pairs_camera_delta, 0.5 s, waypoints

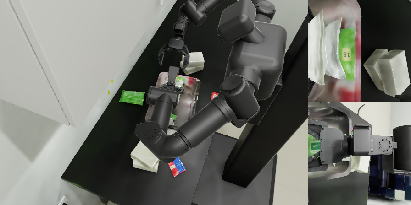R 78 -162 1276, -22 97 -13, -97 -20 15, 107. L 104 -80 1384, 18 -18 97, 97 20 -14, 71. Camera 1167, 1 -60 -80

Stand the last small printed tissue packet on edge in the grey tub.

R: position x=+0 y=+0 z=+0 grip=+1 | L: position x=+1 y=+11 z=+15 rotation rx=-0.2 ry=+0.2 rz=-0.1 grip=-23
